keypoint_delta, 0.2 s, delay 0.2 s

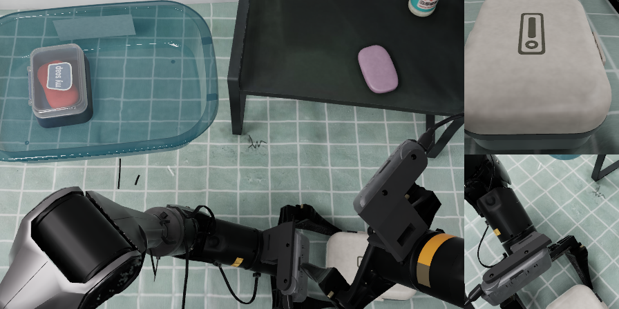R 120 649 173, -48 77 41, 65 1 76, 99. L 138 868 183, 90 43 -11, -11 -2 -99, 99. Camera 890, 0 93 38, 100 0 0

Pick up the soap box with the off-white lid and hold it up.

R500500500497500497503500503 L512507502502500499501497508
